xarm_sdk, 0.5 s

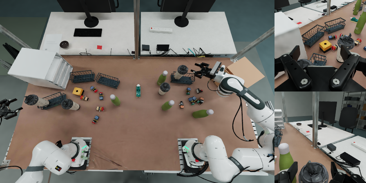R 674 -499 319, 57 77 -30, 81 -59 4, 70. L 347 863 347, 65 -67 -36, -73 -68 -4, 87. Camera 181 -8 1168, 30 -1 -95, 0 -100 1
right.set_servo_cartesian([674.2, -498.6, 318.8, 173.0, -72.5, 60.6])
right.set_gripper_position(682)
left.set_servo_cartesian([346.9, 862.5, 347.5, -174.4, -68.9, -52.2])
left.set_gripper_position(842)

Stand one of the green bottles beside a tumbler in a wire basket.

right.set_servo_cartesian([683.7, -399.9, 340.4, 179.9, -59.1, 66.3])
right.set_gripper_position(661)
left.set_servo_cartesian([353.8, 717.9, 256.4, -180.6, -68.8, -64.5])
left.set_gripper_position(850)
